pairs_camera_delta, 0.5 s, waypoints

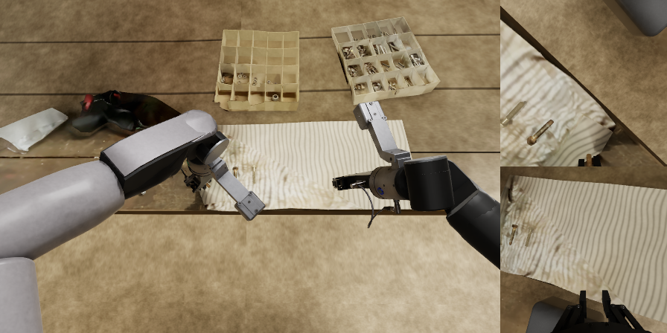R 196 30 820, -26 5 96, 96 -13 26, 20. L -104 37 907, -7 31 95, -69 67 -27, 11. Camera 858, -2 -46 -89

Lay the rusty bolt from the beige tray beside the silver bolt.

R: position x=+0 y=+0 z=+0 grip=-1 | L: position x=+111 y=-27 z=+10 rotation rx=+6.7 ry=+16.7 rz=+29.2 grip=-7
